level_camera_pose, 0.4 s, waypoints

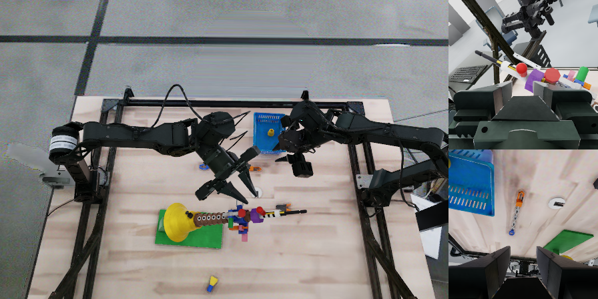R 165 900 393, -63 77 -5, 16 7 -99, 32. L 60 753 218, 64 28 -71, -73 51 -46, 26. Camera 1045, 0 91 42, 100 0 0
R541725348437577495516507401032 L515688305564528429427551454026

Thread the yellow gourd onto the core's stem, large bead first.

R538738367478598499507501400033 L515687304565526428428553455028
